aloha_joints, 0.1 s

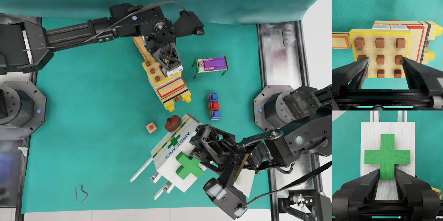R joints 28 -13 14 -10 62 -24, -157 -116 284, -9 49 -87, 59 73 35, 22. L joints 18 32 -28 -10 82 -12, 124 -37 155, -15 -11 -98, -85 -50 18, 54. Camera -145 -12 826, 18 -5 -98, 0 -100 5
[0.309, 0.558, -0.481, -0.181, 1.430, -0.208, 0.82, 0.497, -0.226, 0.236, -0.172, 1.074, -0.418, 0.33]

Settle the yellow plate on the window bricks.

[0.299, 0.564, -0.467, -0.184, 1.427, -0.208, 0.20, 0.497, -0.226, 0.236, -0.172, 1.074, -0.418, 0.00]
